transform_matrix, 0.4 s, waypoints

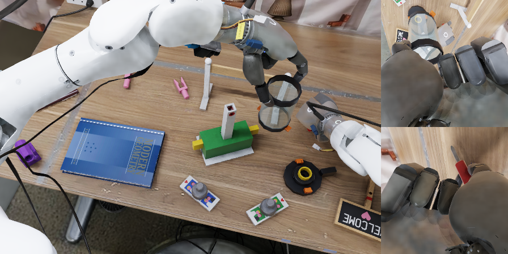R 609 -162 29, 33 -38 -86, -85 -51 -10, 14, tips -39 -153 232, -38 -173 231, -11 -138 135, 9 -142 131, 21 -151 119. L 466 -12 351, -12 -13 -98, 86 -50 -4, 61, tips -61 138 231, -63 214 230, -18 148 133, 0 151 127, 13 162 117. Camera 28 57 903, 51 11 -86, 20 -98 0
right matrix: 0.400 -0.854 0.333 0.609 -0.772 -0.509 -0.380 -0.162 0.494 -0.105 -0.863 0.029; gripper: 0.014; thumb: -0.039 -0.153 0.232; index: -0.038 -0.173 0.231; middle: -0.011 -0.138 0.135; ring: 0.009 -0.142 0.131; little: 0.021 -0.151 0.119
left matrix: 0.488 0.864 -0.120 0.466 0.855 -0.502 -0.134 -0.012 -0.176 -0.037 -0.984 0.351; gripper: 0.061; thumb: -0.061 0.138 0.231; index: -0.063 0.214 0.230; middle: -0.018 0.148 0.133; ring: 0.000 0.151 0.127; little: 0.013 0.162 0.117

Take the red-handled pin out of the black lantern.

right matrix: 0.401 -0.856 0.327 0.607 -0.777 -0.506 -0.373 -0.163 0.485 -0.104 -0.868 0.013; gripper: 0.000
left matrix: 0.488 0.865 -0.120 0.466 0.854 -0.501 -0.136 -0.012 -0.178 -0.036 -0.983 0.352; gripper: 0.018; thumb: -0.061 0.137 0.231; index: -0.063 0.213 0.230
